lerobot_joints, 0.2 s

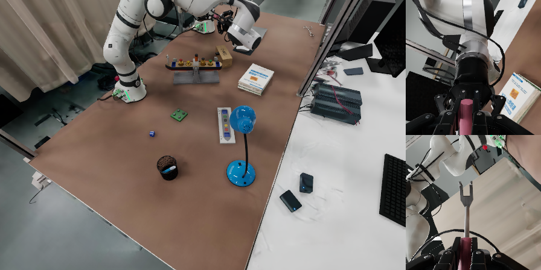R joints 34 38 -8 -83 77 60 -2, 352 -23 368, -86 50 1, -29 -47 -84, 18. L joints -54 18 -30 -101 85 100 -53, 356 -83 399, 95 2 -31, -27 -47 -84, 18. Camera 856 -1152 849, -28 52 -81, 88 47 -1
{"right_j1.pos": 34.0, "right_j2.pos": 37.9, "right_j3.pos": -8.4, "right_j4.pos": -82.8, "right_j5.pos": 77.0, "right_j6.pos": 60.3, "right_j7.pos": -2.3, "right_grip.pos": 20, "left_j1.pos": -53.7, "left_j2.pos": 18.5, "left_j3.pos": -30.0, "left_j4.pos": -101.2, "left_j5.pos": 84.8, "left_j6.pos": 99.8, "left_j7.pos": -53.2, "left_grip.pos": 21}

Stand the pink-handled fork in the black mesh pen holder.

{"right_j1.pos": 34.0, "right_j2.pos": 37.8, "right_j3.pos": -8.5, "right_j4.pos": -82.9, "right_j5.pos": 77.0, "right_j6.pos": 60.4, "right_j7.pos": -2.3, "right_grip.pos": 0, "left_j1.pos": -53.5, "left_j2.pos": 18.3, "left_j3.pos": -30.2, "left_j4.pos": -101.4, "left_j5.pos": 84.3, "left_j6.pos": 99.8, "left_j7.pos": -52.9, "left_grip.pos": 0}
